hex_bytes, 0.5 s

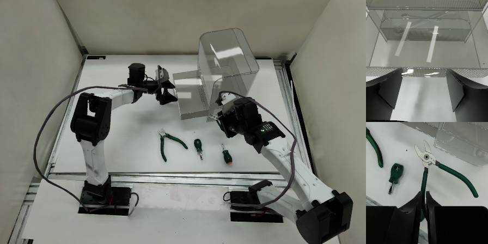R 151 743 380, -39 71 59, 83 0 56, 6. L -50 795 588, 95 26 17, 18 -1 -98, 69. Camera 913, -1 88 47, 100 1 0

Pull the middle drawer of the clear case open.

800800800800800800FFF7F97FC7FE80080080061F
